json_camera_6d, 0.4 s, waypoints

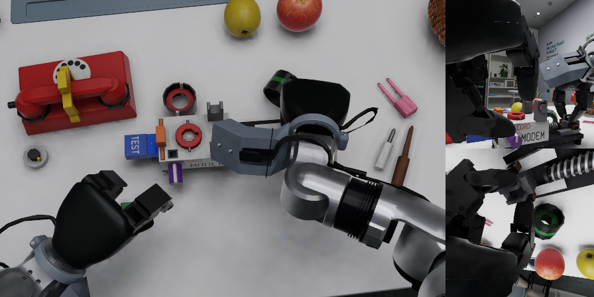R 97 -24 776, 1 35 94, -7 -94 35, 21, tips 5 70 127, 4 98 122, -41 42 60. L -82 78 684, 51 -21 84, -66 54 53, 30, tips 5 -64 119, 1 -108 125, -40 -49 61. Camera 776, 0 -34 -94
{"right": {"position": [0.097, -0.024, 0.776], "rotation": [-0.997, 0.070, -0.014, -0.070, -0.935, 0.347], "gripper": 0.021, "thumb": [0.005, 0.070, 0.127], "index": [0.004, 0.098, 0.122], "middle": [-0.041, 0.042, 0.060]}, "left": {"position": [-0.082, 0.078, 0.684], "rotation": [0.558, 0.818, -0.137, -0.656, 0.537, 0.530], "gripper": 0.030, "thumb": [0.005, -0.064, 0.119], "index": [0.001, -0.108, 0.125], "middle": [-0.040, -0.049, 0.061]}}

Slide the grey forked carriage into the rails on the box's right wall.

{"right": {"position": [0.094, -0.023, 0.776], "rotation": [-0.996, 0.079, -0.032, -0.085, -0.933, 0.351], "gripper": 0.016, "thumb": [0.005, 0.070, 0.126], "index": [0.003, 0.098, 0.122], "middle": [-0.041, 0.042, 0.060]}, "left": {"position": [-0.082, 0.078, 0.684], "rotation": [0.559, 0.818, -0.138, -0.656, 0.538, 0.530], "gripper": 0.035, "thumb": [0.005, -0.065, 0.119], "index": [0.001, -0.107, 0.125], "middle": [-0.040, -0.049, 0.061]}}
